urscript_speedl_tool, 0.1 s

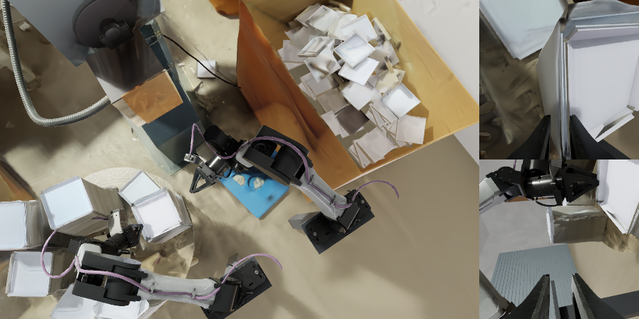R -141 1068 106, -67 17 -72, 14 99 9, 18. L -351 1197 -15, 34 83 44, 85 -47 23, 16. Camera 1319, 0 98 19, 100 0 0

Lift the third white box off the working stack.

speedl(in_tool([0.000, 0.000, 0.000, 0.00, 0.00, 0.00]), a=5) # right
rq_move(203) # right
speedl(in_tool([-0.005, 0.002, 0.002, -0.01, -0.01, -0.03]), a=5) # left
rq_move(210) # left
